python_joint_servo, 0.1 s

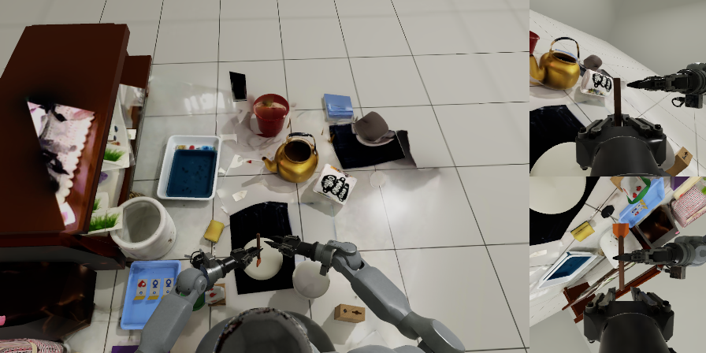R joints -46 40 -12 96 -114 13 32, 443 -29 349, 35 90 -24, -73 43 54, 29. L joints 65 -57 -6 -98 -42 21 27, 428 6 287, 47 -81 -34, -66 -58 47, 13. Camera 66 -1 1542, 48 -2 -88, -4 -100 0
right.servo_j([-0.806, 0.699, -0.213, 1.672, -1.984, 0.219, 0.559])
right.gripper.move(0.029)
left.servo_j([1.132, -0.992, -0.107, -1.714, -0.741, 0.368, 0.480])
left.gripper.move(0.013)

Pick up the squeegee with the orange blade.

right.servo_j([-0.877, 0.600, -0.163, 1.789, -1.924, 0.223, 0.479])
right.gripper.move(0.030)
left.gripper.move(0.000)
